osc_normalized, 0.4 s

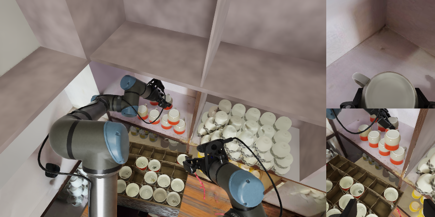R 454 -40 273, 56 43 -71, 61 -80 0, 87. L 824 189 95, 42 -55 -72, -78 -63 2, 67. Camera 80 -20 1002, 59 19 -78, 30 -95 0

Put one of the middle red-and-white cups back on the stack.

[0.000, 0.000, 0.000, 0.000, 0.000, 0.000, -1.00, -0.317, 0.132, 0.241, -0.074, -0.037, -0.132, 0.00]
